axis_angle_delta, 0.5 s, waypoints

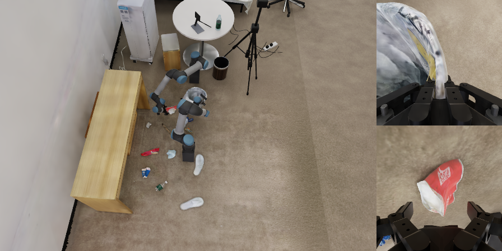R 328 0 97, -42 -47 -78, 39 -87 31, 85. L -132 14 361, -24 -42 -88, -75 65 -11, 7. Camera -81 1750 3136, 3 -45 -89, -100 -7 0

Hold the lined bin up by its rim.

right position: -2.3 -2.6 -4.1; rotation: -0.13 -0.35 0.93 0.1
left position: 0.0 0.0 0.0; gripper: 0.0
